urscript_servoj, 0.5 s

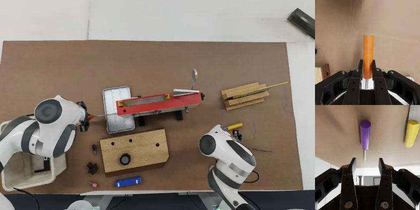R joints 35 -4 -13 -147 -42 110 -31, 361 -411 70, -9 -71 -69, 99 -13 0, 47. L joints -8 0 -6 -134 6 134 -115, 501 329 83, 1 7 -100, 99 17 3, 19. Camera 451 16 885, 13 -3 -99, -1 -100 3
servoj([0.6111, -0.0629, -0.2318, -2.5608, -0.7376, 1.9228, -0.5453]) # right
rq_move(118) # right
servoj([-0.1432, -0.0067, -0.1063, -2.3306, 0.1110, 2.3434, -2.0024]) # left
rq_move(201) # left

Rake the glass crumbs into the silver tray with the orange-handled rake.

rq_move(117) # right
servoj([-0.1283, -0.0246, -0.0879, -2.3540, 0.1086, 2.3400, -1.9791]) # left
rq_move(255) # left
